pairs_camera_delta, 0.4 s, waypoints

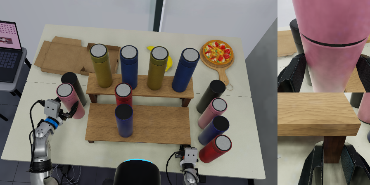R 205 227 1018, 3 -73 69, 100 4 1, 20. L -272 29 897, 37 -71 59, 92 34 -17, 63. Camera 1029, 2 -45 -89

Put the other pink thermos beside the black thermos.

R: position x=+0 y=+0 z=+0 rotation rx=-0.1 ry=+0.0 rz=+0.1 grip=-20 | L: position x=-12 y=+16 z=+38 rotation rx=+0.2 ry=-4.3 rz=-6.7 grip=-41
